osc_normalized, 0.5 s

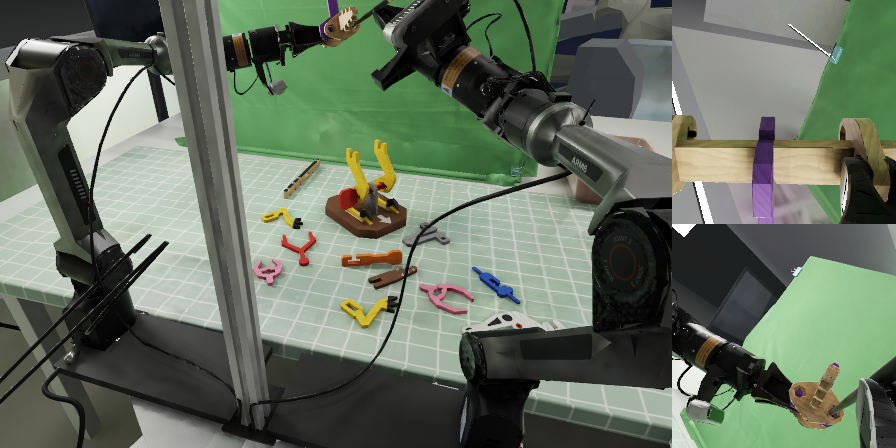R 220 -85 459, 53 79 32, 53 -60 59, 5. L 402 65 401, 48 -87 11, 85 44 -28, 8. Camera -390 -207 531, 81 25 -54, 29 -96 0

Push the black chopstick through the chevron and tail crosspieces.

[0.004, 0.021, -0.018, 0.000, 0.000, 0.000, 1.00, 0.006, 0.001, -0.004, 0.000, 0.000, 0.000, 1.00]
